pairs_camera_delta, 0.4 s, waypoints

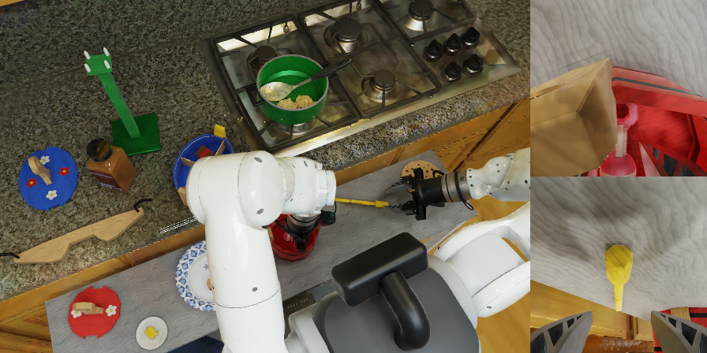R 345 64 1129, -77 20 60, -13 88 -46, 40. L 85 164 1109, -1 46 89, -2 89 -46, 29. Camera 977, 0 -46 -89

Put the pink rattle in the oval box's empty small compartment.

R: position x=+1 y=+0 z=+0 rotation rx=-0.3 ry=-0.4 rz=-0.5 grip=+1 | L: position x=+2 y=+2 z=+5 rotation rx=+0.0 ry=+0.3 rz=-0.2 grip=-29
